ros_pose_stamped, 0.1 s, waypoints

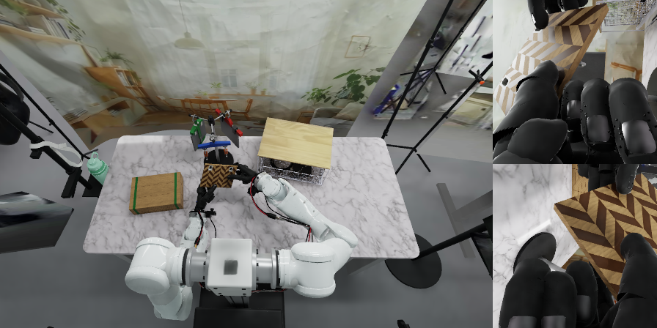R 461 48 203, -5 100 4, -86 -6 50, 29, tips -1 -124 194, 17 -152 190, 11 -119 113, 15 -111 103, 21 -115 96. L 429 124 190, 44 -69 58, 90 31 -31, 6, tips -17 147 195, -13 149 193, -11 118 119, -7 115 105, 2 117 92. Camera -141 -50 1289, 52 2 -85, 2 -100 -1
right_pose: {position: {x: 0.4614, y: 0.0482, z: 0.2029}, orientation: {x: -0.363, y: 0.592, z: 0.633, w: 0.343}}
right_gripper: {position: 0.0288}
right_thumb: {thumb_x: -0.0007, thumb_y: -0.1240, thumb_z: 0.1937}
right_index: {index_x: 0.0174, index_y: -0.1521, index_z: 0.1901}
right_middle: {middle_x: 0.0105, middle_y: -0.1191, middle_z: 0.1134}
right_ring: {ring_x: 0.0147, ring_y: -0.1112, ring_z: 0.1030}
right_little: {little_x: 0.0208, little_y: -0.1149, little_z: 0.0961}
left_pose: {position: {x: 0.4287, y: 0.1242, z: 0.1895}, orientation: {x: 0.137, y: 0.439, z: -0.571, w: 0.681}}
left_gripper: {position: 0.0057}
left_thumb: {thumb_x: -0.0174, thumb_y: 0.1473, thumb_z: 0.1953}
left_index: {index_x: -0.0129, index_y: 0.1487, index_z: 0.1934}
left_middle: {middle_x: -0.0112, middle_y: 0.1181, middle_z: 0.1190}
left_ring: {ring_x: -0.0072, ring_y: 0.1145, ring_z: 0.1053}
left_little: {little_x: 0.0019, little_y: 0.1173, little_z: 0.0921}

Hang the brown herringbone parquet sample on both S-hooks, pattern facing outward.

right_pose: {position: {x: 0.4627, y: 0.0473, z: 0.2032}, orientation: {x: -0.361, y: 0.591, z: 0.634, w: 0.344}}
right_gripper: {position: 0.0000}
right_thumb: {thumb_x: 0.0092, thumb_y: -0.1334, thumb_z: 0.1887}
right_index: {index_x: 0.0202, index_y: -0.1405, index_z: 0.1795}
right_middle: {middle_x: 0.0106, middle_y: -0.1191, middle_z: 0.1135}
right_ring: {ring_x: 0.0147, ring_y: -0.1112, ring_z: 0.1029}
left_pose: {position: {x: 0.4286, y: 0.1241, z: 0.1906}, orientation: {x: 0.137, y: 0.439, z: -0.570, w: 0.681}}
left_gripper: {position: 0.0000}
left_thumb: {thumb_x: -0.0176, thumb_y: 0.1473, thumb_z: 0.1953}
left_index: {index_x: -0.0130, index_y: 0.1490, index_z: 0.1936}
left_middle: {middle_x: -0.0112, middle_y: 0.1181, middle_z: 0.1189}
